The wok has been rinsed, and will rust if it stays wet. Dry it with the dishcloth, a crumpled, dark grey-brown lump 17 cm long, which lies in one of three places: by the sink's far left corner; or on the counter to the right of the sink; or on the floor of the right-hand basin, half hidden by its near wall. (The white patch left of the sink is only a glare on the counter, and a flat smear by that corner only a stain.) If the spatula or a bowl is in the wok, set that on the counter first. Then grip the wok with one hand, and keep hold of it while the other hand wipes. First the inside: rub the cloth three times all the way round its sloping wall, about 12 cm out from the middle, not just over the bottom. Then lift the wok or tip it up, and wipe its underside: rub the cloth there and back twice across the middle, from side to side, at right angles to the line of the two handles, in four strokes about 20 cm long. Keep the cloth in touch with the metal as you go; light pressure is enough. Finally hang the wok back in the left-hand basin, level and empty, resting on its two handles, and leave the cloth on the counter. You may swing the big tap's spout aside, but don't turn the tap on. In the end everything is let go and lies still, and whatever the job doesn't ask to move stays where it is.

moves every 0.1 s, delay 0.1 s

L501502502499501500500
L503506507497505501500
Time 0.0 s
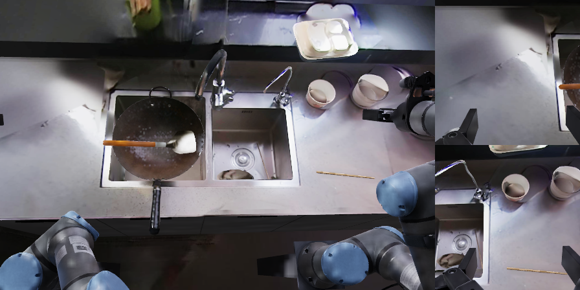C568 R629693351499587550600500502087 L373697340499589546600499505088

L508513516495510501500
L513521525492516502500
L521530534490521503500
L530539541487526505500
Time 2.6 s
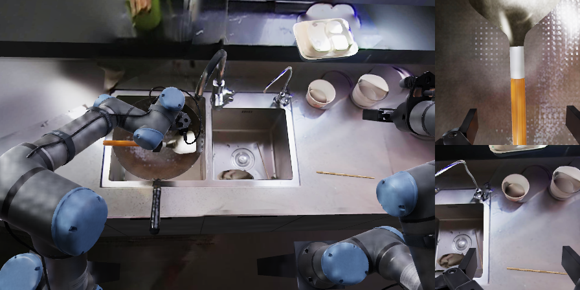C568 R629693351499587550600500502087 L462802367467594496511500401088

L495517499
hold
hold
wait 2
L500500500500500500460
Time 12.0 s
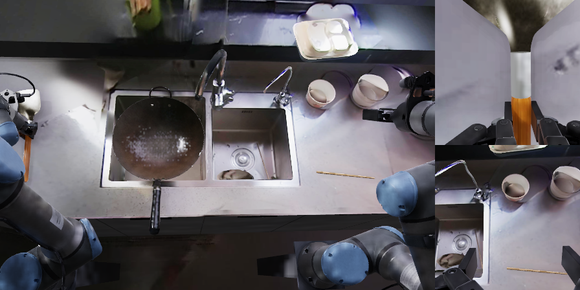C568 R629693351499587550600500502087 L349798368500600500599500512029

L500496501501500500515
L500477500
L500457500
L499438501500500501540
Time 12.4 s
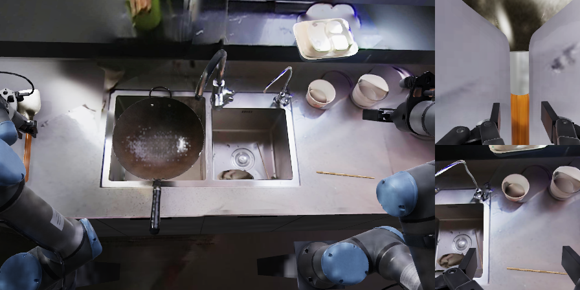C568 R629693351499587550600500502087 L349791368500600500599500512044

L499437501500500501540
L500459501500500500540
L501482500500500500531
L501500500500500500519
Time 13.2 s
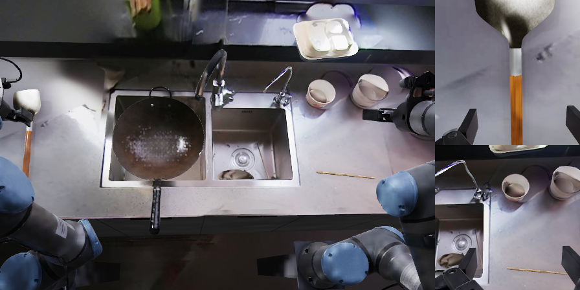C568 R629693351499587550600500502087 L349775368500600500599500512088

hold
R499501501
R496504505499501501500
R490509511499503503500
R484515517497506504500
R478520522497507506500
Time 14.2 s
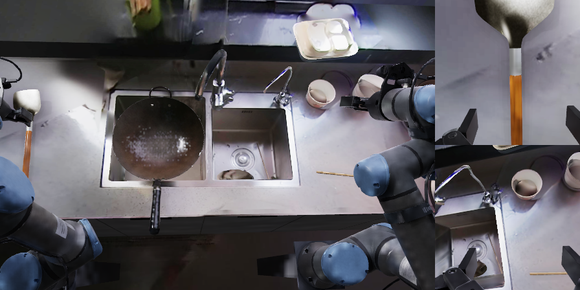C568 R615706364495590544598512486087 L349775368500600500599500512088

R455548530492515509500
R452554529492516509500
R450558526492517509500
R448563523492518508500
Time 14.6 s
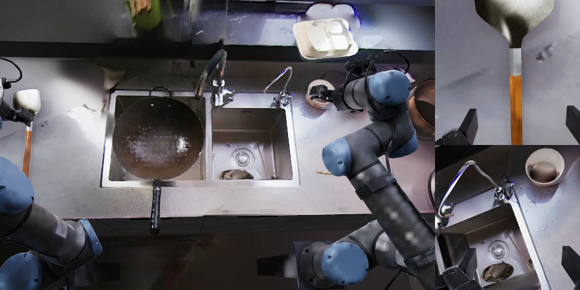C568 R598724375493593537592520466087 L349775368500600500599500512088

R447567518491519508500
R446571513490520507500
R447574508490520507500
R448576503490521506500
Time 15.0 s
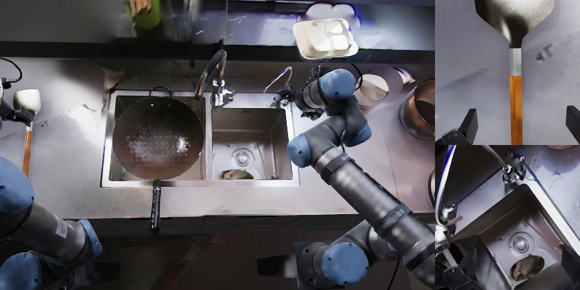C568 R579749380492596527578523442087 L349775368500600500599500512088

R451577497490521505500
R453577491490521504500
R457577486491521503500
R461576482491521502500
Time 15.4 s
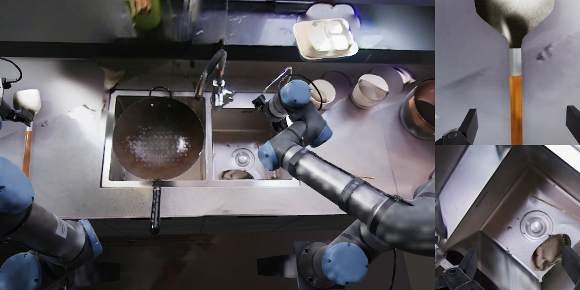C568 R562776378492598518559519422087 L349775368500600500599500512088

R466574479492521501500
R470571476492520500500
R475568474493519500500
R479563472493518499500
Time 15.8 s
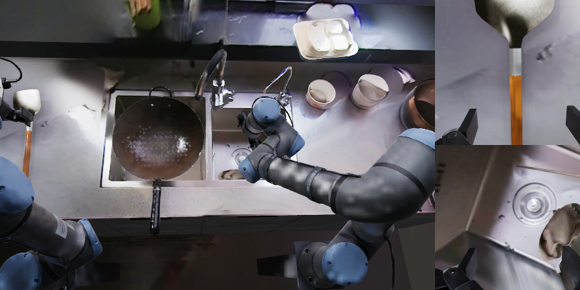C568 R550802370495599510537511408087 L349775368500600500599500512088

R483558472494517499500
R487552473494516498500
R491546475495514499500
R493540477496513498500
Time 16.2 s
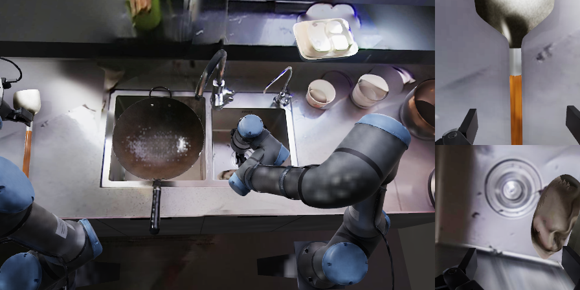C568 R545821361498600503518504402087 L349775368500600500599500512088

R495534479497511498500
R497527483498508498500
R499520487498506499500
R500512492499503500500
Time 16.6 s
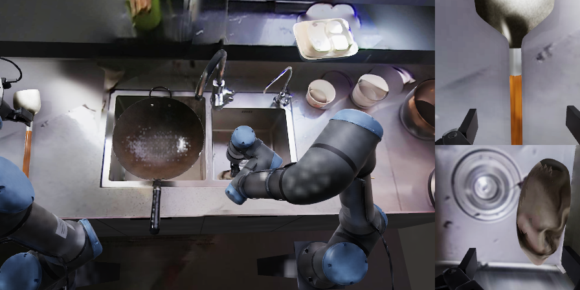C568 R544831355500600501507501400087 L349775368500600500599500512088

R500505496
R500502499
hold
hold
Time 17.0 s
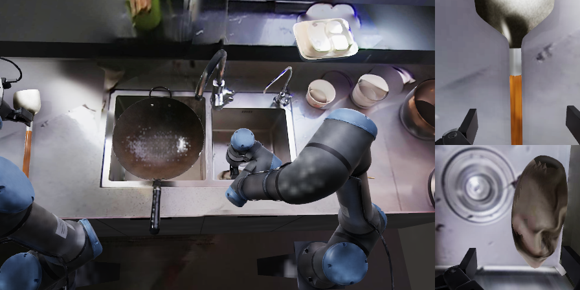C568 R544833354500600500505500400087 L349775368500600500599500512088

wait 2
R500501500
R500502499
R500503499
R500503499
R501503499
R501503499
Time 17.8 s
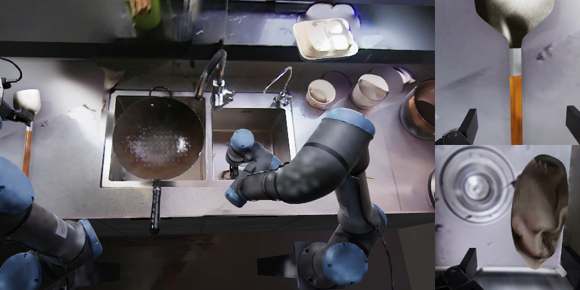C568 R544834354500600500506500400087 L349775368500600500599500512088

R501503499500501500500
R501503499
R501503499
R501503498
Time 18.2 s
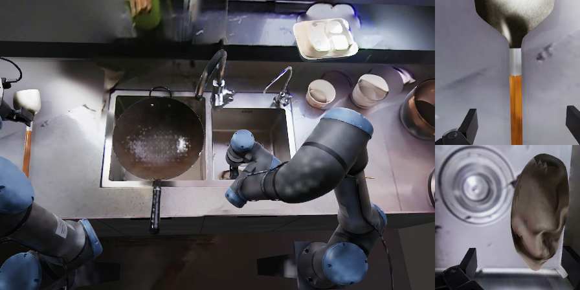C568 R544834353500600500505500400087 L349775368500600500599500512088

R501503498
R501503498
R501503499
R501503499
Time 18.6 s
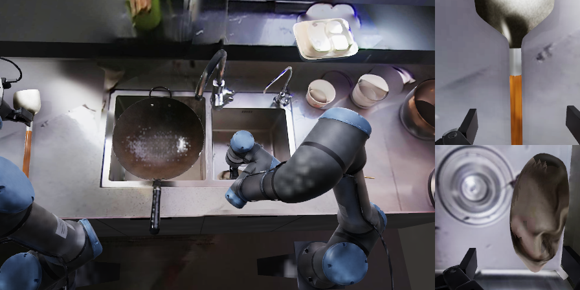C568 R544835353500600500505500400087 L349775368500600500599500512088

R501503499
R501503499
R501503499
R501503499
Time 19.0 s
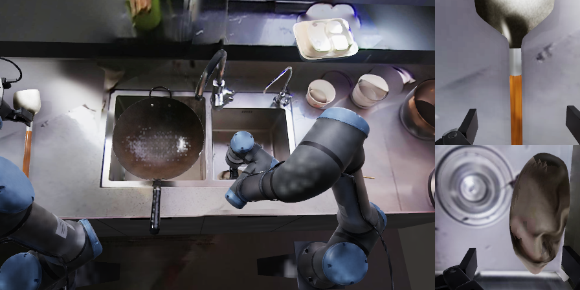C568 R544836353500600500505500400087 L349775368500600500599500512088

R501503499
R501503499500501499500
R501503498
R501503499
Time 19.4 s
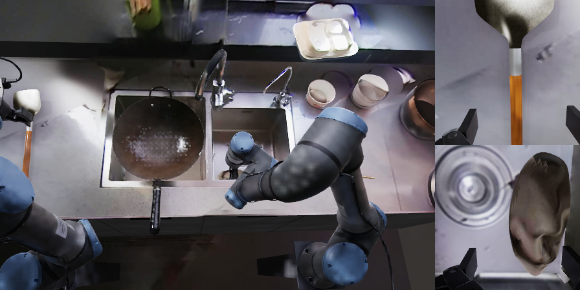C568 R544837353500600500504500400087 L349775368500600500599500512088

R501503499
R501503499
R501503499
R501503499
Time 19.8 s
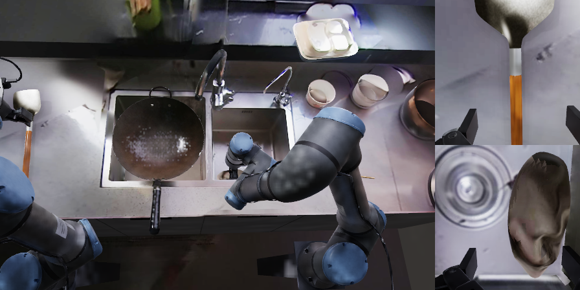C568 R544838352500600500504500400087 L349775368500600500599500512088

R501503499
R501503499
R501503499
R501503499
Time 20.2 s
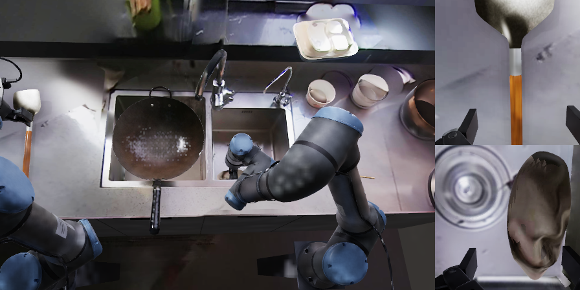C568 R544839352500600500504500400087 L349775368500600500599500512088

R501503499
R501503499
R501503499500501500500
R501503499
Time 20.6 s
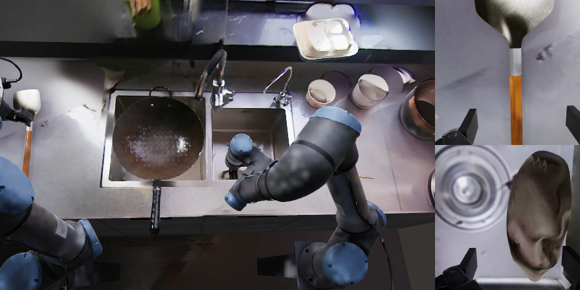C568 R544840352500600500504500400087 L349775368500600500599500512088

R501503499
R501503499
R501503499
R501503499
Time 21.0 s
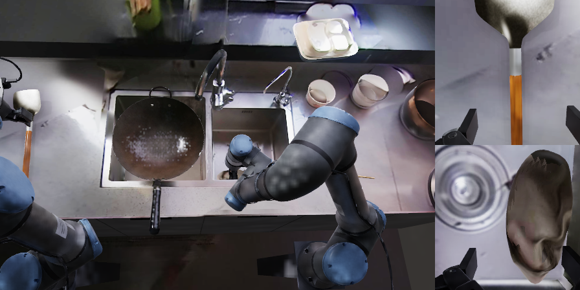C568 R544841352500600500503500400087 L349775368500600500599500512088

R501503499
R501503499
R501503499
R501503499
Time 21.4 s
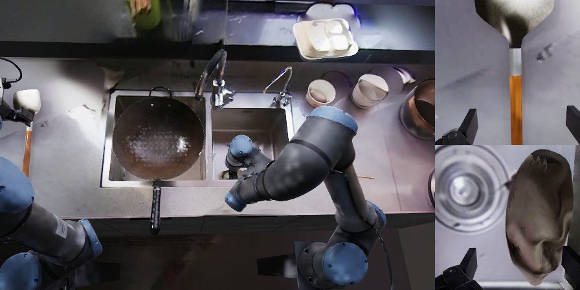C568 R544842352500600500503500400087 L349775368500600500599500512088

R501503499
R501503499
R501503499
R501503499500501500500
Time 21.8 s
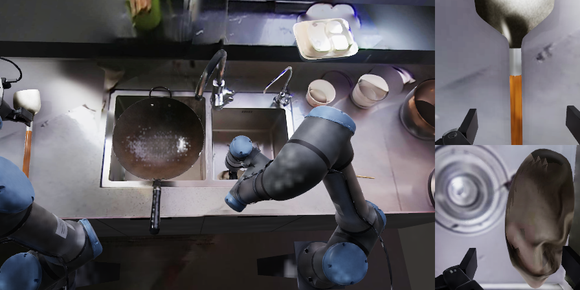C568 R544843351500600500503500400087 L349775368500600500599500512088

R501503498
R501503498
R501503499
R501503500
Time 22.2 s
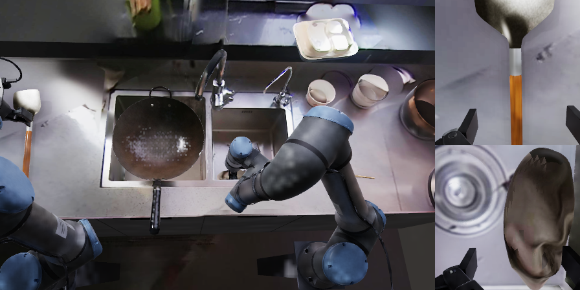C568 R544844351500600500503500400087 L349775368500600500599500512088

R501502500
R500502500
R500503500
R500503500
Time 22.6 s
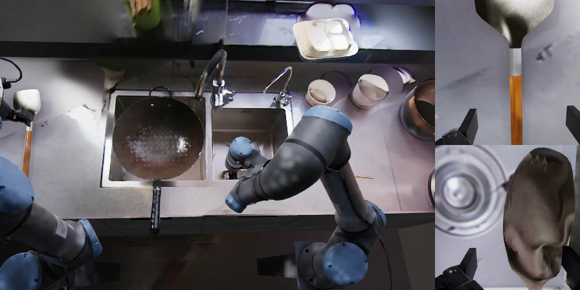C568 R544845351500600500503500400087 L349775368500600500599500512088

R500502500
R500502500
hold
R500502500
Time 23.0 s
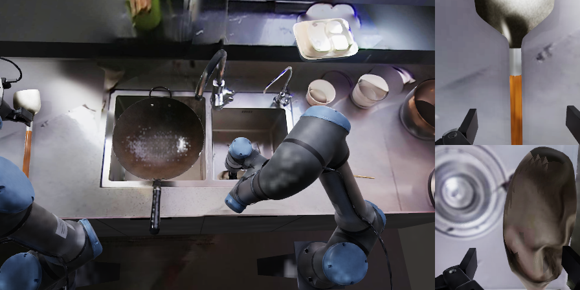C568 R544846351500600500503500400087 L349775368500600500599500512088

R500502500
hold
R500502500
R500502500
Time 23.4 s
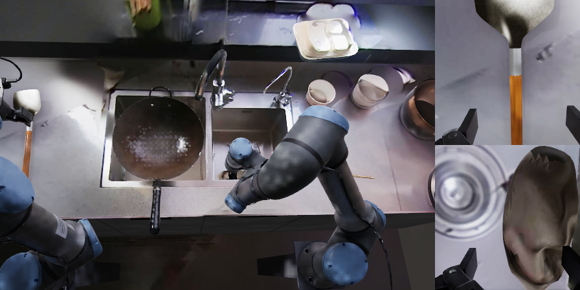C568 R544846351500600500503500400087 L349775368500600500599500512088

hold
R500502500
R500500500
hold
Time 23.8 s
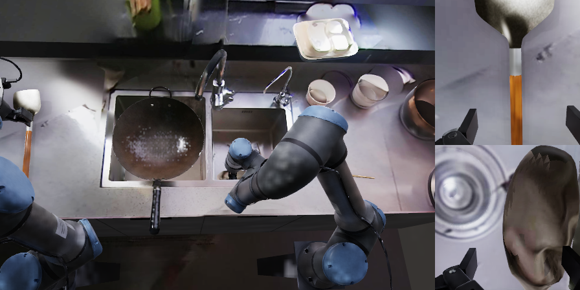C568 R544847351500600500503500400087 L349775368500600500599500512088

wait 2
R500499505500503500500
R500500511500505500500
R501500515500507500500
R502502515500507500500
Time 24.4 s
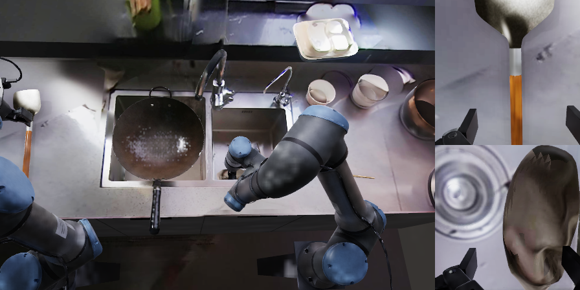C568 R544847354500600501498501400087 L349775368500600500599500512088

R502502514500508500500
R501503514500508500500
R501502510500505500500
R502495505
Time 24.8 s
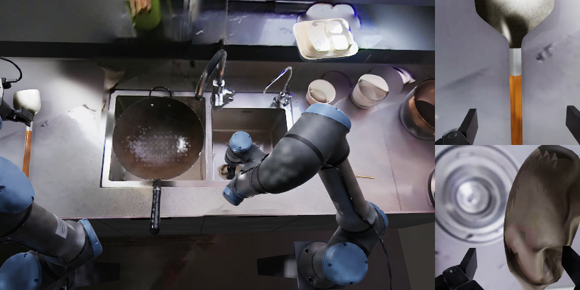C568 R544847359500600501489501401087 L349775368500600500599500512088

R502488501
R501488497
R500494495
R500500493500499500500
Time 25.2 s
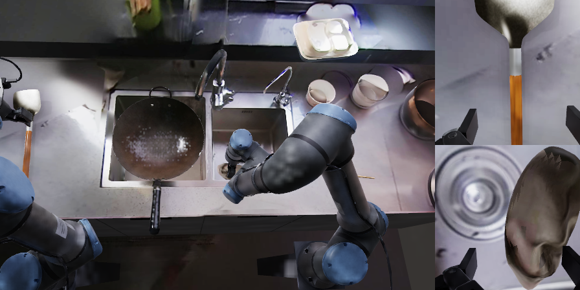C568 R545844358500600500489500401087 L349775368500600500599500512088

R499500495
R500500495
R500500495500499500500
R500500496
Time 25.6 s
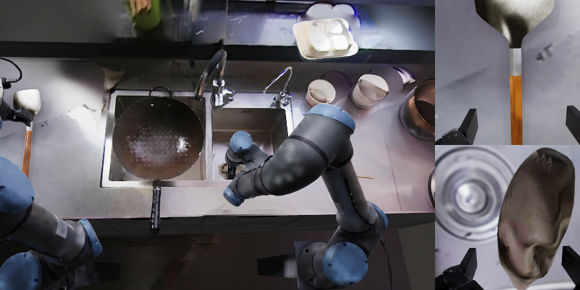C568 R545844356500600500490500401087 L349775368500600500599500512088

R499501496
R499501497
R500501497500499500500
R500501497
